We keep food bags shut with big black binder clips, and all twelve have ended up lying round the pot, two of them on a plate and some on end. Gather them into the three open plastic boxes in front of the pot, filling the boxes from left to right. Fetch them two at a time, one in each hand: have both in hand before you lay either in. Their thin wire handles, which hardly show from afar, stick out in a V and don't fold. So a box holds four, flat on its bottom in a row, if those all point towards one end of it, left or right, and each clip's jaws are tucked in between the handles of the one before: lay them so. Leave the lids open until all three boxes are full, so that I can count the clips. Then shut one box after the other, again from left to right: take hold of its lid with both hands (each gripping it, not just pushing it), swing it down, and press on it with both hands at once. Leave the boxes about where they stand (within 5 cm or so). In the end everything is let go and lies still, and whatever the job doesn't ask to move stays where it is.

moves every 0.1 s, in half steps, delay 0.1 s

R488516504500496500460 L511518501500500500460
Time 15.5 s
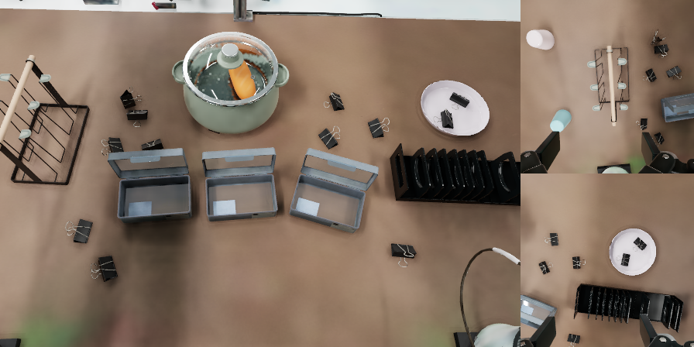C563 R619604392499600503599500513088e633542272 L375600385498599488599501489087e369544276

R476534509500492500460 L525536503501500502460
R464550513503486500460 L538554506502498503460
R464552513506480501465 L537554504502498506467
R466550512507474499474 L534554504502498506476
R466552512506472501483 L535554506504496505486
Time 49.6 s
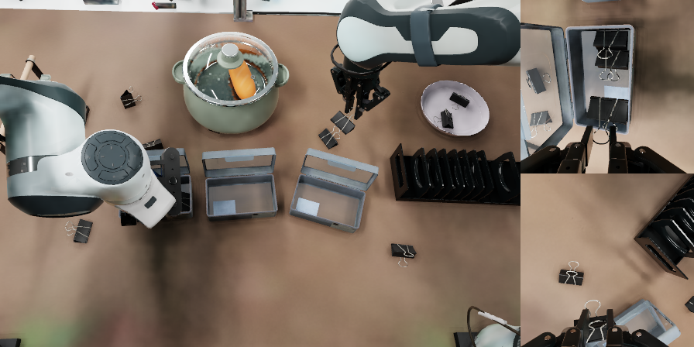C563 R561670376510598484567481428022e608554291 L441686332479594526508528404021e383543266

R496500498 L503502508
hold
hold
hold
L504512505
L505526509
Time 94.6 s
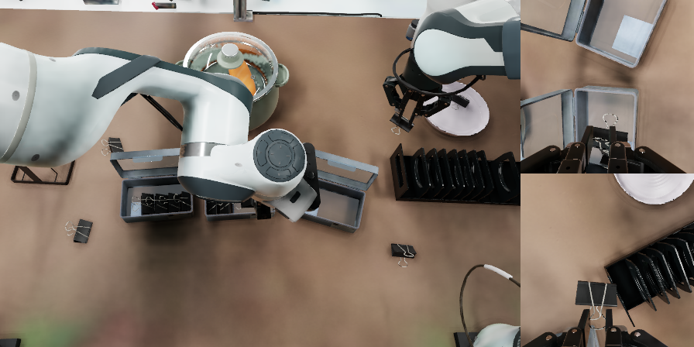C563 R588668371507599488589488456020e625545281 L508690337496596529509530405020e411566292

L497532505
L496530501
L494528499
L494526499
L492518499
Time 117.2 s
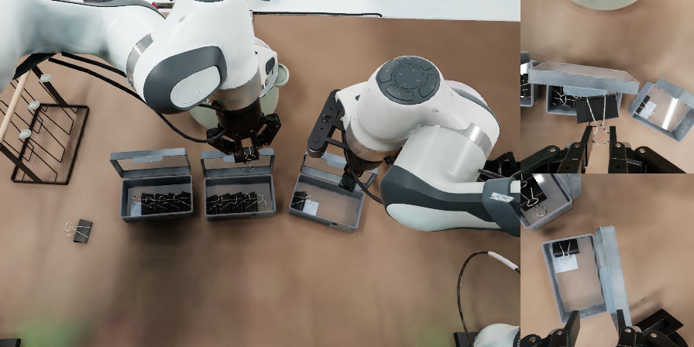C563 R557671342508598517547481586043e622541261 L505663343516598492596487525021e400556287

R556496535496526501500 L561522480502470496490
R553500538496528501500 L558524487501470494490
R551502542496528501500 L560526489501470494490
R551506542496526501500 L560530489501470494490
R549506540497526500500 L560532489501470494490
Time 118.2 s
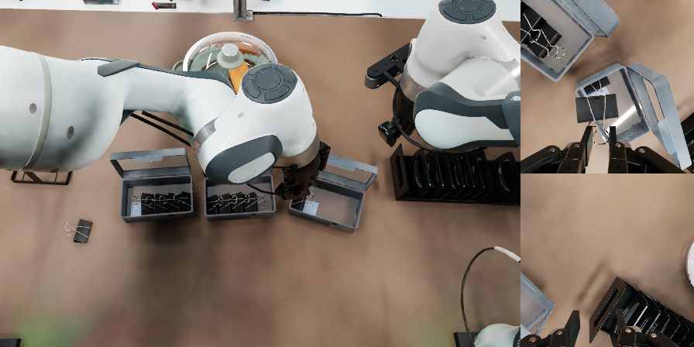C563 R586673364512599506585486551043e626542271 L536678334530595504563477574021e417567287

R540506535499520498500 L537528499499476493490
R531506526497516500500 L526518500499482496490
R523506520499512498500 L521516501498480494490
R518504516499510498500 L521516501497474490490
R510502510499506498500 L513512500499484493490
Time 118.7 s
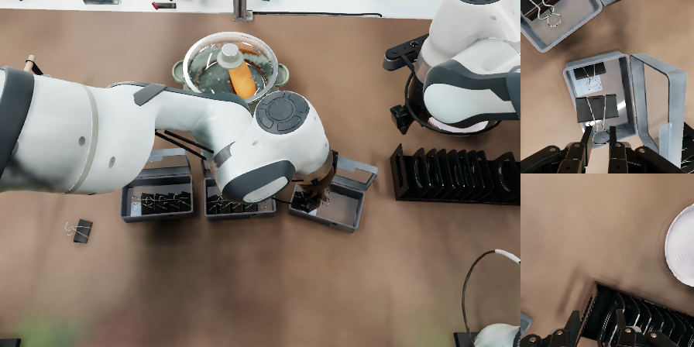C563 R595675372514599503592486536043e627544278 L544684334536593510541475588021e424573285

R510502510499506498500 L510512497499488496490
R512502509499506498500 L513508500496484495490
R516502510499506498500 L516512500498486494490
R508502507 L510510500499492496490
R505502506 L508506501
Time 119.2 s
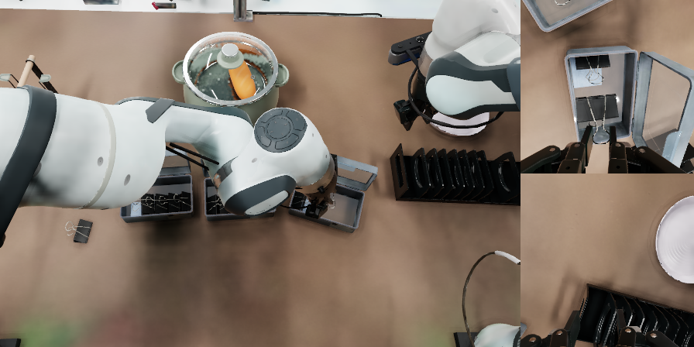C563 R598675374515599501594486532043e627545280 L547687333539591513530474592021e426575284

R507500505500504500500 L508508501499496498490
R509500508 L514512499
R508502507500504500500 L514512499499496498490
R502502503 L507506499
hold
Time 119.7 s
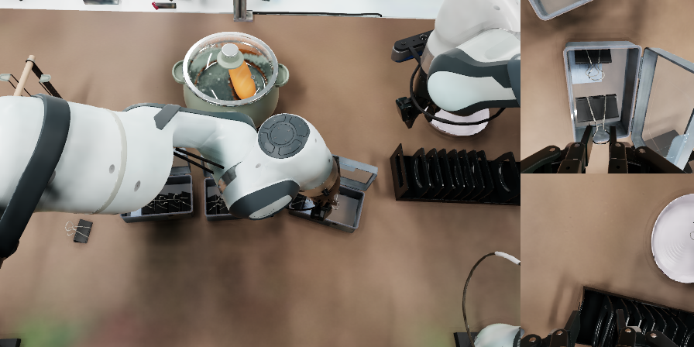C563 R599675375515599501595486528043e627545281 L549688333539591514526475593021e428577283

hold
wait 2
R517504512499504498500 L495514504
R533508525499510498500 L490528510497502502490
R546512542499518498500 L490540510
R548512544499522498500 L495540507
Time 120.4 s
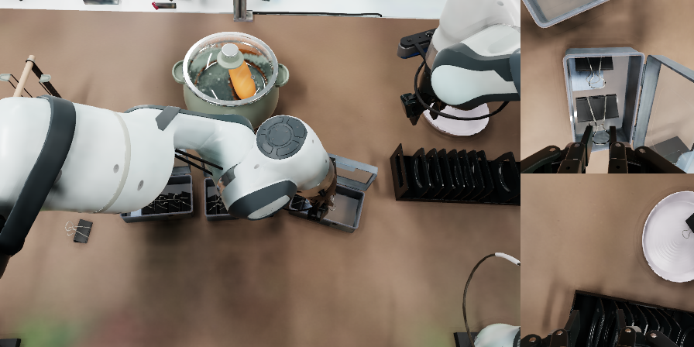C563 R605677380515599500597485521043e628547285 L547694335538592512527476593021e429579284

R548510544498524497500 L497532500
R548508544498524497500 L496528501
R549510546499524496500 L491522505
R550512544499524496500 L489518506
R549512543499524496500 L487512506
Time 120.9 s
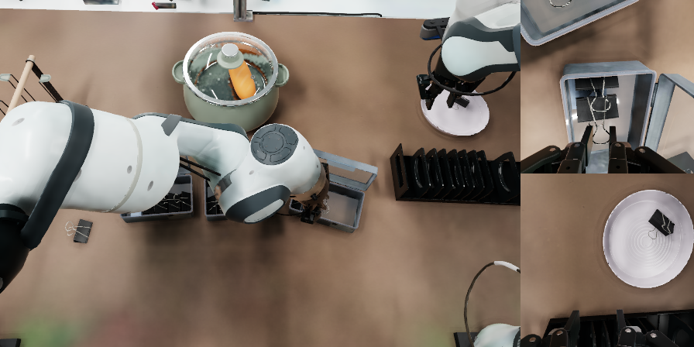C563 R617679390517598495598483501043e630551294 L545700335538592512527476593021e430582286

R548510544499524496500 L485508504
R549508546499524496500 L491504502499500498514
R548510544499526496500 L497502500499500498512
R549510546499526496500 L499502498500500500512
R546510545499524496500 L502500499500500500506
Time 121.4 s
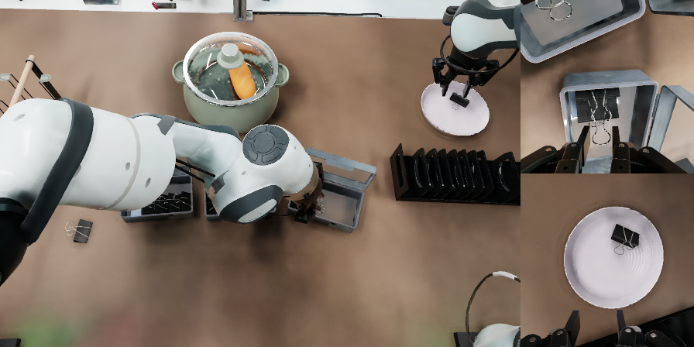C563 R631682402520598490595479477043e632558304 L543702336539591512527476593030e429582287

R537508537499524496500
R529506528499524496500
R522504521501524494500 L499482498
R518504519501524494500 L499462498
R514504514499522496500 L494440489
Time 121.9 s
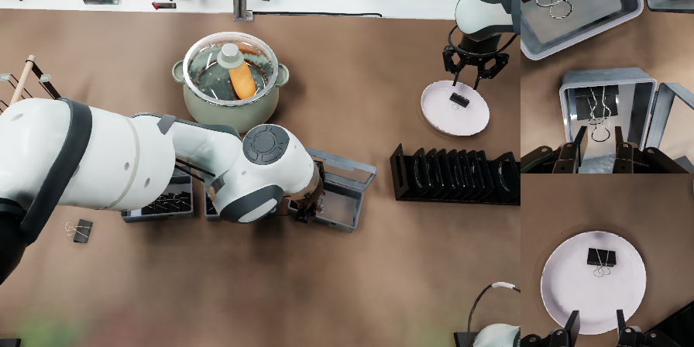C563 R640684410522597486586474456043e633565312 L543699336539591512526476593033e429580287

R514504514499520496500 L492434483
R510500513499514496500 L492452483
R510502513500512497500 L470470485498500501509
R514504514500512497500 L452480484498500501509
R513504510499506498500 L433482486498500504506
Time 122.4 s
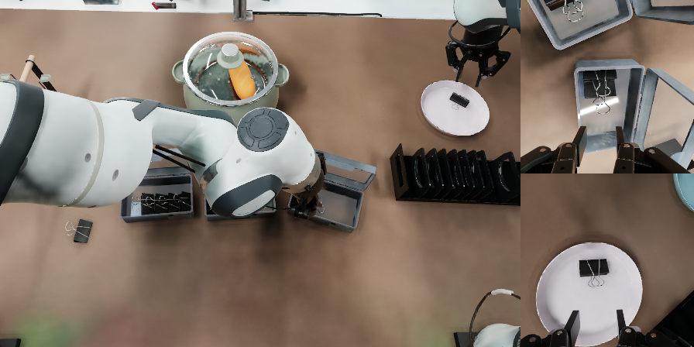C563 R644685413523596483577471444043e633569316 L539687333538592512527477594038e423571283

R501502504 L430488489496500508500
R496498501 L434498491495500509500
L435498492495498509500
L431498490493498511500
L435498492493500511500
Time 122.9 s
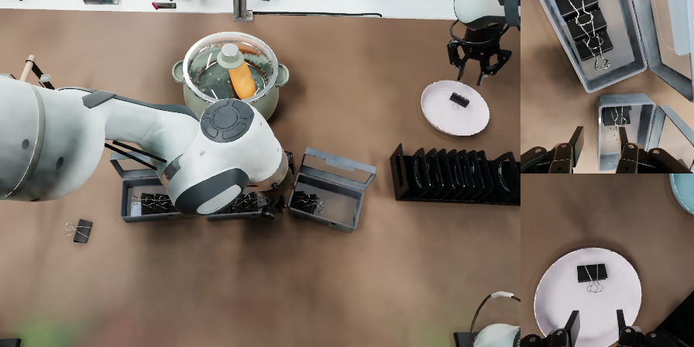C563 R645685414523596482576470443043e633570317 L520685330530595508527483595041e413561281

L437500494495500509500
L437502494495498509500
L433502492493498511500
L434498494493500511500
L434498494494500512500
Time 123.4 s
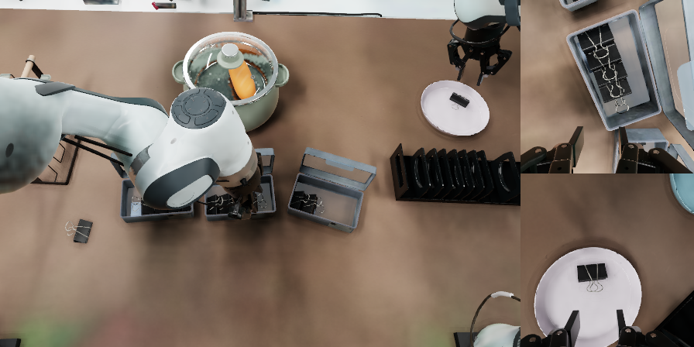C563 R645685414523596482576471443043e633570317 L504685330522598504526490596041e406555279

L435500492494498512500
L434502494494498512500
L433502496496498511500
L432500495496500511500
L434500494494500512500
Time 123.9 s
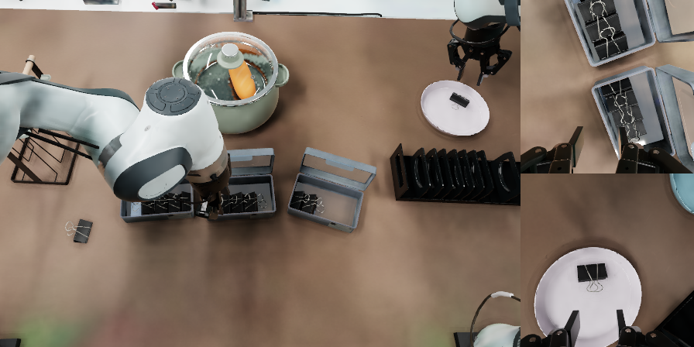C563 R645685414523596482576471443043e633570317 L487686328511599499525498597041e400551276

L432500495493498511500
L433500496496498511500
L434500494496500511500
L434500494494500512500
L433502496494498512500
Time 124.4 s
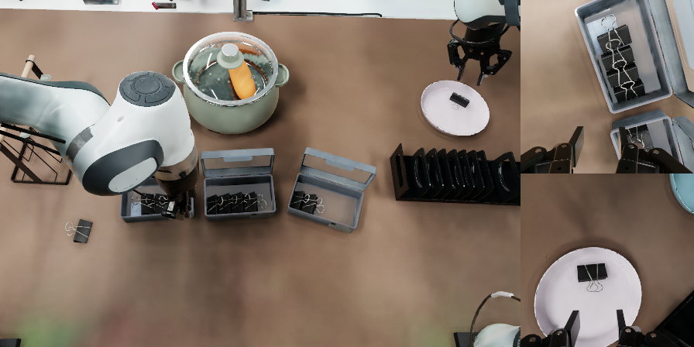C563 R645685414523596482576471443043e633570317 L469686327501600494523506597041e394548274

L432502498496498511500
L435500495496500511500
L432498495494500512500
L433500496494498512500
L433500496496498511500
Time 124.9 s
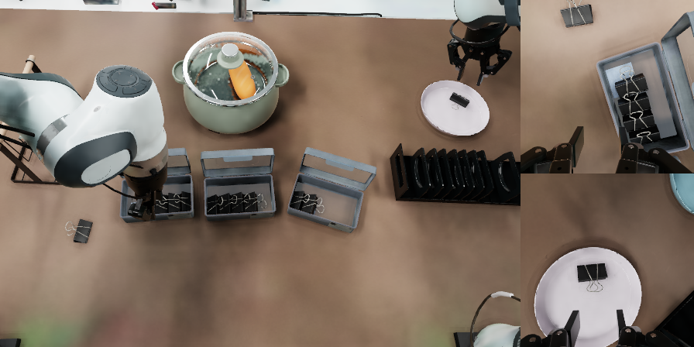C563 R645685414523596482576471443043e633570317 L450687325490599488520514597041e388545271

L432500495496500511500
L432500495496500511500
L433500496496498514500
L433502496496498514500
L435500498496500511500
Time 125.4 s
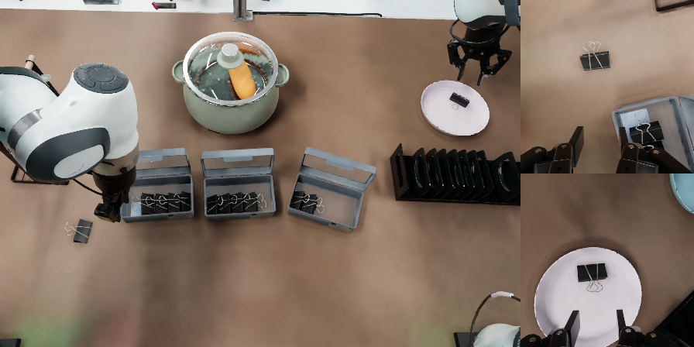C563 R645685414523596482576471443043e633570317 L432687324479596483516521596041e384544270

L438500498497500510500
L460498498498500507500
L475498497496500508500
L473498498496498511500
L467500500496498514500
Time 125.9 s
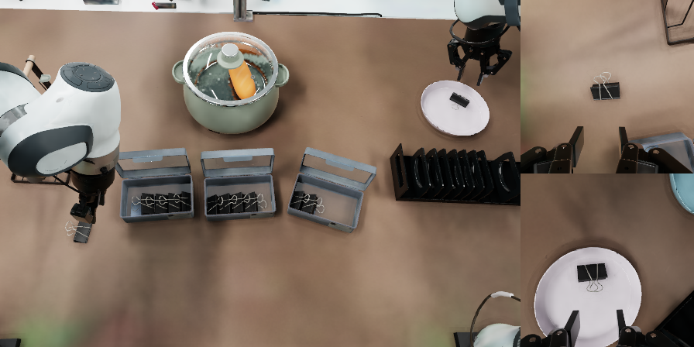C563 R645685414523596482576471443043e633570317 L421687323472594479513525596041e382543269

L471500502497498512500
L477500500497500510500
L481500502498500507500
L483500501
L490500503
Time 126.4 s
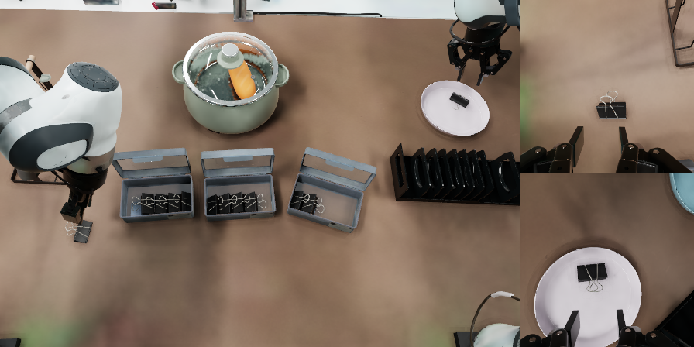C563 R645685414523596482576471443043e633570317 L415687323465591476510529595041e383544271

L490500500500500503500
L487500500
L483500501498500504500
L486500501
L493498501
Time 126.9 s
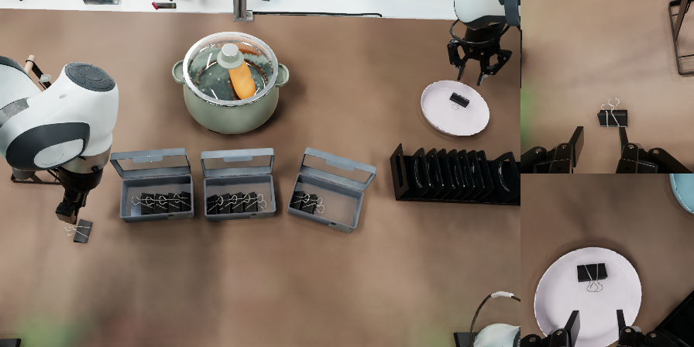C563 R645685414523596482576471443043e633570317 L412688323464590475509530595041e382544271

hold
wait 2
R507514502 L482512499
R515528503501498502500 L468526495
R519548505501496502500 L462546494500498500500
R518554506500496500500 L468554495
